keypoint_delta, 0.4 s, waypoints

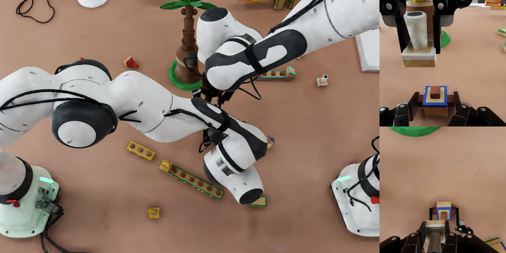R 62 948 477, 5 97 -24, 98 0 22, 31. L 79 1030 459, -19 50 85, 98 -1 22, 54. Camera 1048, -2 92 40, 100 2 0

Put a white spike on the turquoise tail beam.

R504499498530500510469500496 L500500500461500491539500509
